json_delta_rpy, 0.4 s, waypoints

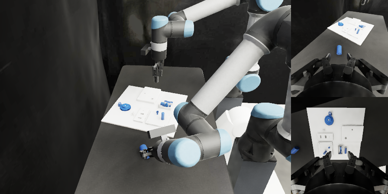R 446 -47 196, -1 0 -100, -26 -97 1, 59. L 452 393 116, 31 -67 -67, -91 -42 0, 59. Camera 441 1030 771, 5 -84 -55, -100 -7 0

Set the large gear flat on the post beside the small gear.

{"right": {"position": {"x": -1.4, "y": -0.6, "z": 1.9}, "rotation": {"roll": 0.2, "pitch": -0.3, "yaw": -0.1}}, "left": {"position": {"x": 0.0, "y": -0.1, "z": -0.1}}}
